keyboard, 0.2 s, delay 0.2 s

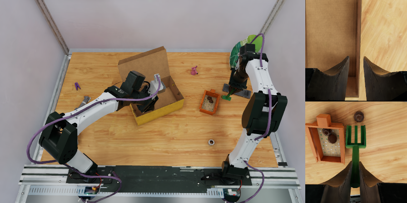R 372 834 534, 2 98 20, 95 4 -31, 13. L -14 823 450, 66 71 26, 41 -5 -91, 23. Camera 956, -1 87 50, 100 1 0

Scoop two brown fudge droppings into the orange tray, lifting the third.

R> x13
